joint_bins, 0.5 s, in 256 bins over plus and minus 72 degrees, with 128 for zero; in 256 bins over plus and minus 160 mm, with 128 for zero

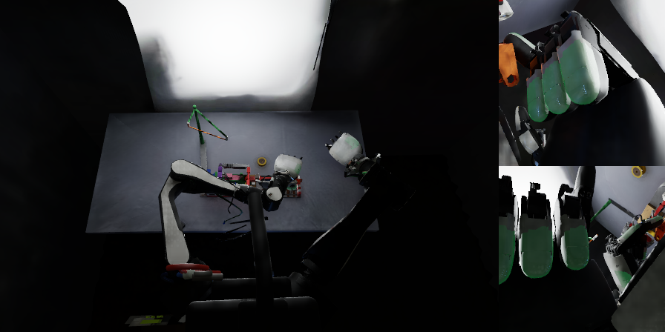R joints -94 -13 46 4 71 -60, 398 -345 244, 16 13 -98, -79 -57 -20, 85, tips 24 125 70, 31 14 81, 15 70 -3, 30 67 -19, 44 66 -31. L joints 12 -110 50 88 76 -42, 340 -176 165, 4 -33 -94, 96 -25 13, 16, tips 7 -95 84, 7 -52 87, 16 -80 19, 36 -79 13, 54 -79 7. Camera -132 25 1203, 46 -3 -89, -1 -100 2

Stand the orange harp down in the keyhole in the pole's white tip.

128 128 128 128 128 128 236 128 128 128 128 128 128 128 128 128 128 128 128 128 128 128 127 123 141 121 129 101 0 128 128 128 128 128 128 128 128 128 128 128 128 128 128 128
